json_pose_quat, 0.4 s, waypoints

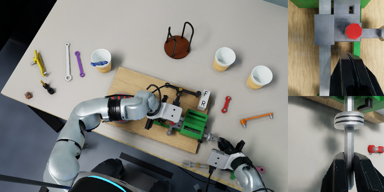R 312 -218 40, 55 57 -61, 70 8 71, 9. L 294 -18 50, 6 -43 -90, -99 -11 -1, 0. Camera 61 -52 944, 30 14 -94, 43 -90 0
{"right": {"position": [0.312, -0.218, 0.040], "rotation": [0.069, 0.521, 0.731, 0.436], "gripper": 0.009}, "left": {"position": [0.294, -0.018, 0.050], "rotation": [0.143, 0.727, -0.650, 0.168], "gripper": 0.000}}

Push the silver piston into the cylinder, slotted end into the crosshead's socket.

{"right": {"position": [0.310, -0.206, 0.040], "rotation": [0.069, 0.522, 0.730, 0.436], "gripper": 0.000}, "left": {"position": [0.293, -0.018, 0.050], "rotation": [0.143, 0.727, -0.650, 0.167]}}
